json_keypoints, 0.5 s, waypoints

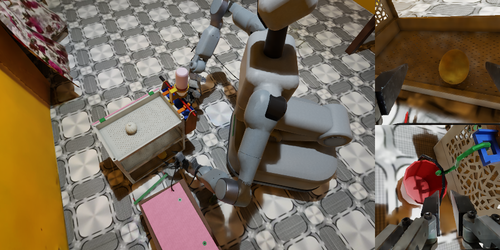R 351 -84 179, 10 70 -71, 75 41 52, 15. L 420 242 113, 85 -36 -38, -44 -89 -13, 88. Camera 208 707 1366, 9 -49 -87, -98 -18 0
{"right": {"points": [338.1, -168.0, 263.9, 337.5, -91.1, 170.1, 363.6, -76.8, 188.2]}, "left": {"points": [317.7, 285.4, 158.9, 396.0, 194.1, 105.9, 443.3, 289.6, 120.1]}}

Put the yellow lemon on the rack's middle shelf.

{"right": {"points": [338.3, -167.7, 264.0, 337.4, -91.1, 170.0, 364.1, -76.4, 188.4]}, "left": {"points": [307.3, 270.6, 122.7, 386.4, 179.2, 70.1, 427.8, 279.8, 70.1]}}
